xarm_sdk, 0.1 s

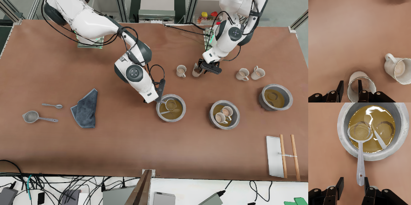R 533 3 167, -13 19 -97, 96 -22 -17, 42. L 325 346 108, 2 -15 -99, -33 -94 13, 30. Camera 881 24 1037, -32 -1 -95, -3 100 0
right.set_servo_cartesian([532.9, 2.9, 166.5, -170.1, -8.9, 75.5])
right.set_gripper_position(400)
left.set_servo_cartesian([324.8, 345.5, 108.3, 172.4, -3.6, -18.9])
left.set_gripper_position(288)

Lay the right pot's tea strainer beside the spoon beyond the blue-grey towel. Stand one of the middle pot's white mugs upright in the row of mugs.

right.set_servo_cartesian([542.6, 8.8, 164.0, -170.0, -9.3, 74.1])
right.set_gripper_position(403)
left.set_servo_cartesian([399.9, 374.9, 138.6, 175.6, -5.2, -37.5])
left.set_gripper_position(285)
